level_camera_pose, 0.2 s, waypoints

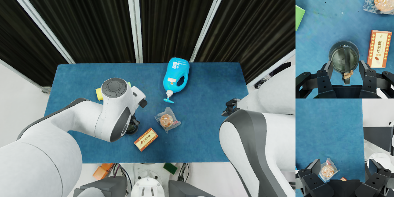R 270 539 116, 0 100 -2, -8 -2 -100, 85. L -86 711 194, 2 100 0, 71 -1 -70, 47. Camera 849, 0 92 38, 100 0 0
R568635279500600498492498400085 L478678298502600500571499430047

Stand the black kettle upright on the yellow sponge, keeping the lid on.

L478682299500600500571500429047
